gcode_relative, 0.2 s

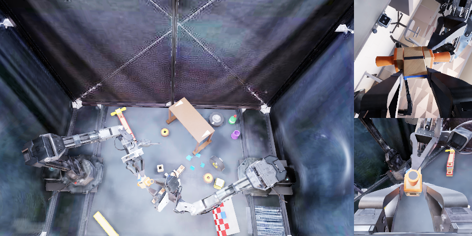R -83 88 256, 48 82 -30, 75 -56 -34, 31. L -46 135 243, -83 -47 -31, -1 -53 85, 31. Camera -228 6 1245, 42 -3 -91, 1 -100 3

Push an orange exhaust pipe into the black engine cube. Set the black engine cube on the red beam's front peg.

T1 G91 G1 X0.2 Y0.9 Z-1.0 A0.0 B0.0 C0.0 S21.7
T2 G91 G1 X0.7 Y-1.8 Z2.4 A-0.3 B0.4 C0.1 S18.0
